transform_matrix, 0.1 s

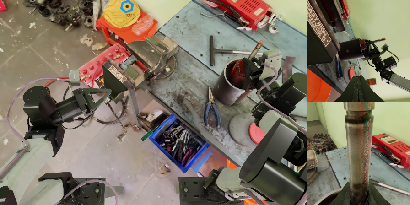R 386 -351 198, 94 28 -18, 28 -96 1, 15. L 275 97 209, 49 -86 -13, -17 -24 96, 0. Camera 9 -47 816, 36 1 -93, -1 -100 -1
right matrix: 0.168 0.283 0.944 0.386 0.060 -0.959 0.277 -0.351 0.984 0.010 -0.178 0.198; gripper: 0.015
left matrix: 0.857 -0.165 0.487 0.275 0.444 -0.240 -0.863 0.097 0.259 0.957 -0.132 0.209; gripper: 0.000

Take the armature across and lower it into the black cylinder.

right matrix: 0.189 0.283 0.940 0.386 0.076 -0.959 0.273 -0.346 0.979 0.020 -0.203 0.182; gripper: 0.000
left matrix: 0.857 -0.166 0.487 0.275 0.444 -0.240 -0.863 0.097 0.260 0.957 -0.132 0.209
